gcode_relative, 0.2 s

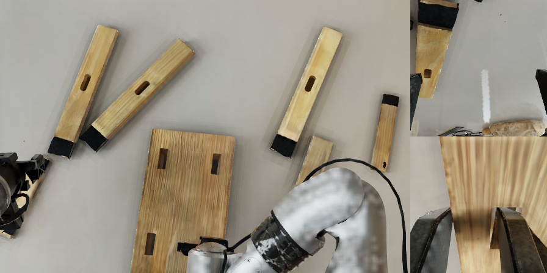R 173 -18 39, 19 -6 -98, 15 99 -4, 22. L 308 260 112, 50 1 -87, -1 100 0, 56. Camera 91 0 948, 28 -1 -96, -4 -100 0

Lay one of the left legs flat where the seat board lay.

T1 G91 G1 X16.1 Y0.4 Z17.0 A0.8 B-5.4 C-0.6 S0.0
